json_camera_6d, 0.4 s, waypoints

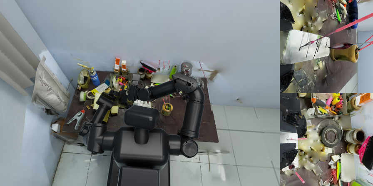R -24 3 1208, 8 0 100, 98 16 -8, 22. L -27 98 1360, 86 34 39, -11 86 -50, 63. Camera 1260, 1 -50 -86
{"right": {"position": [-0.024, 0.003, 1.208], "rotation": [0.159, -0.987, -0.009, 0.984, 0.160, -0.082], "gripper": 0.022}, "left": {"position": [-0.027, 0.098, 1.360], "rotation": [0.501, -0.386, -0.774, -0.115, 0.857, -0.502], "gripper": 0.063}}

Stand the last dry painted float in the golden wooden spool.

{"right": {"position": [-0.017, -0.003, 1.256], "rotation": [0.169, -0.986, 0.007, 0.982, 0.167, -0.086], "gripper": 0.023}, "left": {"position": [-0.026, 0.098, 1.360], "rotation": [0.502, -0.386, -0.774, -0.114, 0.858, -0.502], "gripper": 0.022}}
